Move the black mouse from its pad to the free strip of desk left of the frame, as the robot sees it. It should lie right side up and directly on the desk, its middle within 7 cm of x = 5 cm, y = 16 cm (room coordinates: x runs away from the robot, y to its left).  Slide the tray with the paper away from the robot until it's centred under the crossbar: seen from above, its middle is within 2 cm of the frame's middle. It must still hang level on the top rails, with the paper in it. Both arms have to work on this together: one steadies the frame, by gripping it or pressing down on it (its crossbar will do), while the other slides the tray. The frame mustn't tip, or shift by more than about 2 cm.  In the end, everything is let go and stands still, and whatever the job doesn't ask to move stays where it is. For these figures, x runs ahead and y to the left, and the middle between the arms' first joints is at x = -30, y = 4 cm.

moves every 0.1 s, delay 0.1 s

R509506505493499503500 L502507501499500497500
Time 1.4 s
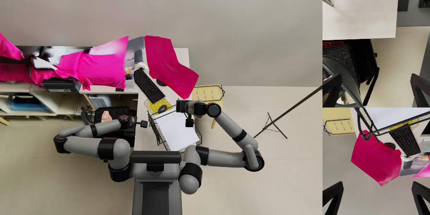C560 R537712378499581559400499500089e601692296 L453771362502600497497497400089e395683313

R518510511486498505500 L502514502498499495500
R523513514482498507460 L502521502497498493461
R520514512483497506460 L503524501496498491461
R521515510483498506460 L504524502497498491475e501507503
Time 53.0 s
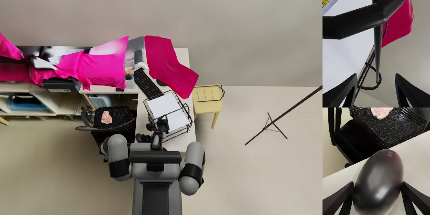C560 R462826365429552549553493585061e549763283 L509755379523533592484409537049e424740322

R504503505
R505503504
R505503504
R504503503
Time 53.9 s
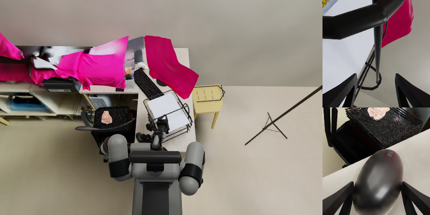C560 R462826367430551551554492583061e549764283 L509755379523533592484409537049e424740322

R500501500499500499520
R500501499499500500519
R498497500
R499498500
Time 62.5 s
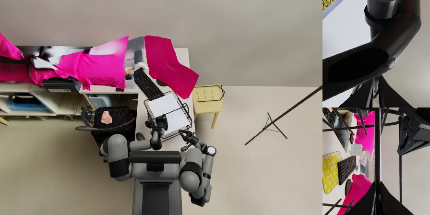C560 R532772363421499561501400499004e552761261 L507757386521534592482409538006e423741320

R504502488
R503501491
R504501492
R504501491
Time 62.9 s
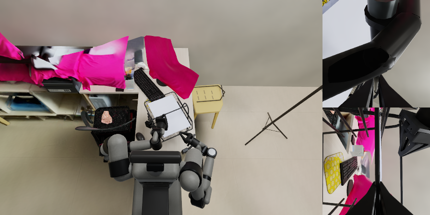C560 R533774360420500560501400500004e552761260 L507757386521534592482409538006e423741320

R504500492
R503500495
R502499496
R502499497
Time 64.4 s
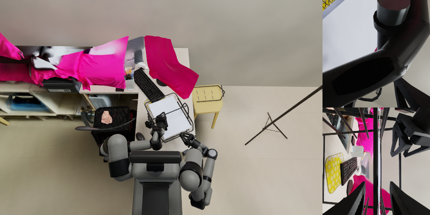C560 R534774358420499560500400499031e552760258 L507758386521534592482409538047e423741320

hold
hold
hold
R511499495498501499500 L500493489503500499500
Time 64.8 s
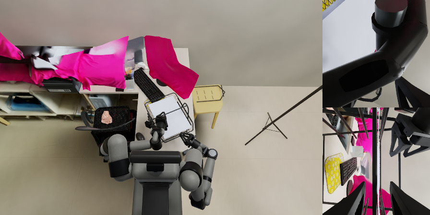C560 R534774358420499560500400499032e552760258 L507758386521535592482409538049e423741320

R519496490496501499500 L499488481506501499500
R515499491497501499500 L498490486505501499500
R509499491 L494493491
R510496490 L494491492503499501500
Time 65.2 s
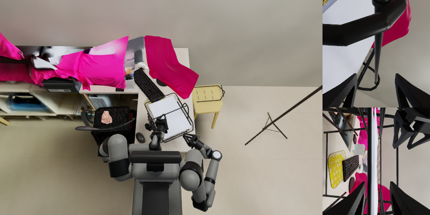C560 R539772355420502561499400502032e555758256 L507755380523531592482408535049e422741319

R511494490 L497490490
R507495492 L495491494503499501500
R506496493e496501500 L496491495
R505497494e495503502 L497494496
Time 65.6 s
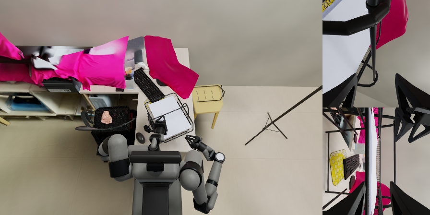C560 R543770351420503560499400503032e556757254 L506752376522530593483407534049e421739319

R505498497 L497494498
R504498498 L497495498
R504499497500500501500 L497494498
R504499497 L497495498502500500500
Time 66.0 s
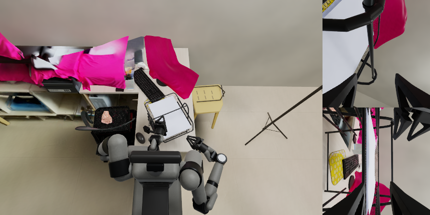C560 R544769350420502560499400502032e555757254 L505751375522529593483407533049e420739320

R505499497 L498495498
R503499498 L498496499
L499497500
Re496502503 L498497502
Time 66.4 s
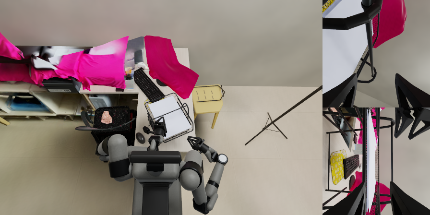C560 R545768349420502560499400503032e555757253 L505750373523529593483407533049e420738319

Re496502503 L499498502
R502500501 L499498502
L499498502
L499498501
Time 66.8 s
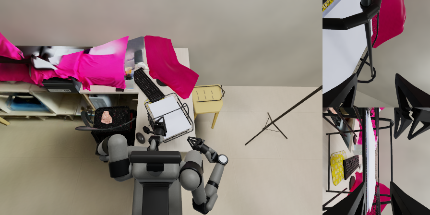C560 R545768348420502560500400503032e555757253 L505750374522529593483407533049e420738319

hold
hold
hold
hold
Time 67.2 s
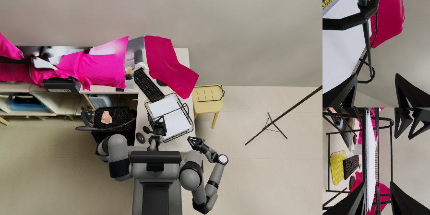C560 R545768348420502560500400503032e555757254 L505749374522528593483407532049e420738320

hold
hold
hold
hold
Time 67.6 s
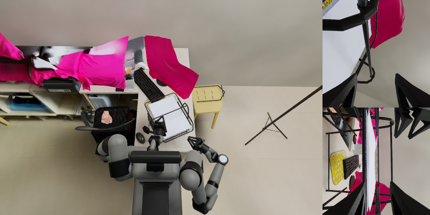C560 R546768349420502560500400503032e555757254 L504749374522528593483407532049e420738320

hold
hold
hold
hold
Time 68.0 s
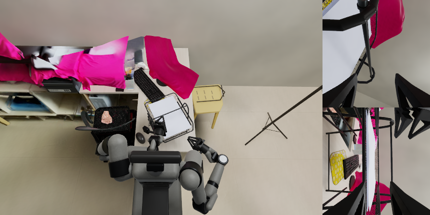C560 R546768349420502560500400503032e555757254 L504749374522528594483407532049e420738320

hold
hold
hold
hold
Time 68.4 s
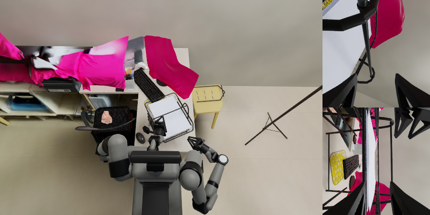C560 R546768349420502560500400503032e555757254 L504749374522528594483407532049e420738320

done
